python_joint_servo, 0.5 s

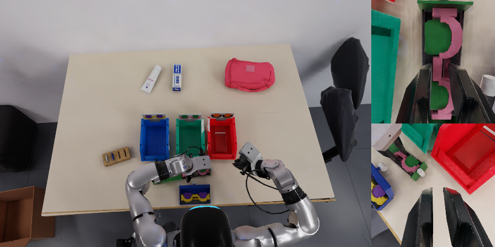R joints -43 -84 15 -15 73 62 38, 274 -149 135, 32 62 -72, 75 -63 -20, 11. L joints -85 34 -71 -2 -53 68 -24, 267 0 31, 5 -34 -94, -99 -16 1, 17. Camera 33 38 1035, 41 0 -91, 0 -100 0
right.servo_j([-0.747, -1.459, 0.262, -0.255, 1.268, 1.080, 0.665])
right.gripper.move(0.011)
left.servo_j([-1.476, 0.596, -1.233, -0.032, -0.927, 1.181, -0.411])
left.gripper.move(0.017)

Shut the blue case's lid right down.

right.servo_j([-0.811, -1.440, 0.350, -0.276, 1.124, 1.022, 0.793])
right.gripper.move(0.040)
left.servo_j([-1.514, 0.647, -1.200, -0.089, -0.964, 1.222, -0.414])
left.gripper.move(0.016)
